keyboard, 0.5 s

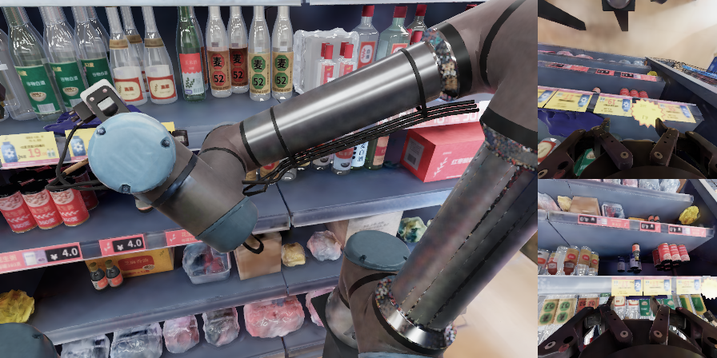R -234 246 517, -35 36 87, -93 -4 -35, 72. L -544 205 523, -17 87 47, -94 0 -34, 88. Camera 929, 0 54 84, 100 0 0

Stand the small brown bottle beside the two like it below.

R> a60 f75 w37 k1 l1
